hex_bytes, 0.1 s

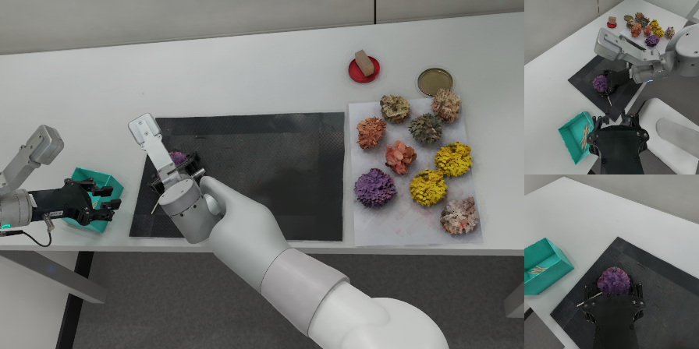R -340 822 451, -40 64 65, 85 -1 53, 70. L -413 721 351, 57 73 38, 60 -5 -80, 27. Camera 853, -17 88 45, 98 19 0

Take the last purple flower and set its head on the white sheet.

8008008008008008000EC8008008008008008009BA
